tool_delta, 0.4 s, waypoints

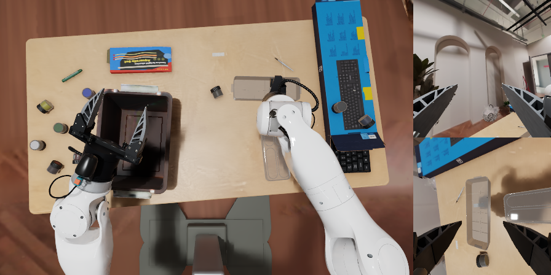R 201 774 188, 15 90 40, -2 41 -91, 83. L -155 497 109, 42 -31 85, 91 5 -42, 83. Camera 875, 1 100 9, 100 -1 0

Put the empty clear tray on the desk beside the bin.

R490519572501497500442
